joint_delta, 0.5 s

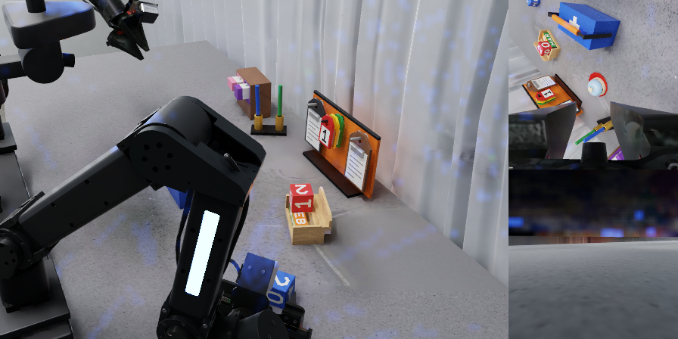R joints -43 141 39 54 -74 -48, 333 -342 24, 78 57 -24, -59 81 1, 63. L joints 23 98 74 -63 46 3, 342 259 236, 31 -65 -70, -20 67 -71, 35. Camera 23 -833 611, 41 74 -53, 87 -49 0

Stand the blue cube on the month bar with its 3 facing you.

R514505501538520528468 L500500500500500500501
